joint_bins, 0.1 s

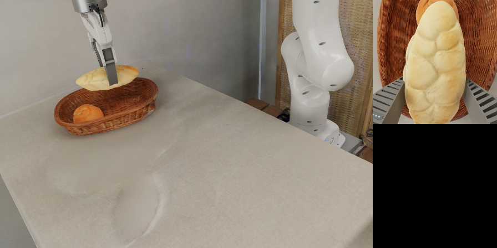R joints -24 6 -19 -97 2 104 16, 446 -395 132, 0 -1 -100, -22 -97 1, 72. Camera 800 498 553, -47 -69 -56, -78 62 -11

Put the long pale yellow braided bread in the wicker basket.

125 131 125 130 130 128 134 201
